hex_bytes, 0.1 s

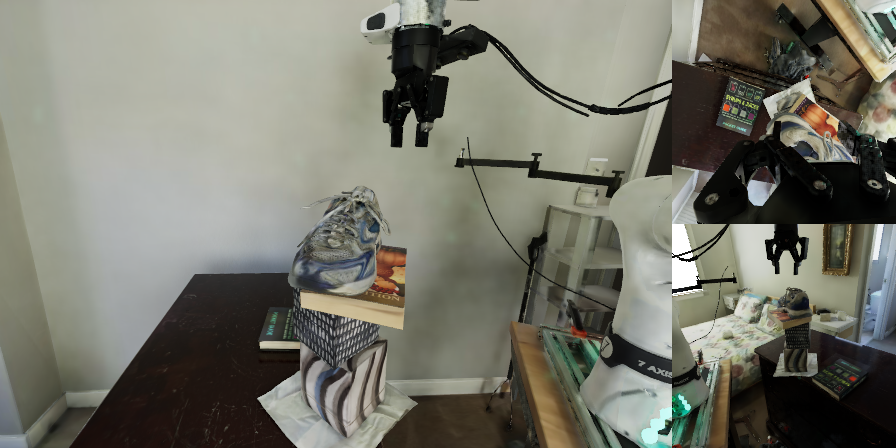R 127 6 559, 2 100 -5, 42 -6 -91, 66. Camera 477, 1 27 96, 100 -5 0

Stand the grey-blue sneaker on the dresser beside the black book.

7297CC82282080169B48C
